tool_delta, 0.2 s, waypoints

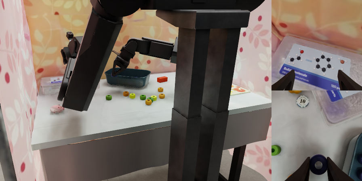R -103 298 1063, -54 84 1, 2 0 100, 26. L -316 244 1081, -48 62 63, 79 -1 61, 66. Camera 391, 0 34 94, 100 -1 0

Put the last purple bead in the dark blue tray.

R508542497494499507486 L500500500500500500501
